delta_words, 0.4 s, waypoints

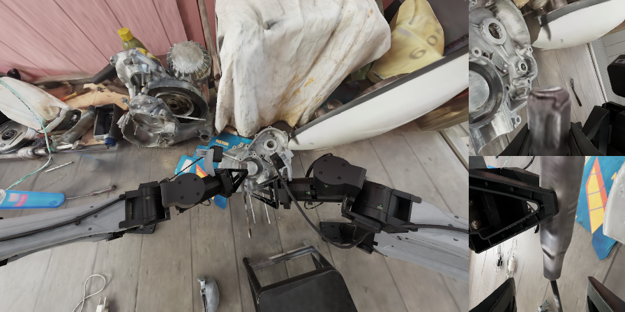R 58 387 37, -89 45 4, 43 83 34, 51. L 14 391 89, 81 39 44, 52 -82 -22, 26. Camera 612, -2 94 34, 100 2 0

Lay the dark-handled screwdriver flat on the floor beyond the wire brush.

R left 29 down 21 away 3 tipnear 3 cw 2 open 1 L right 0 close 26
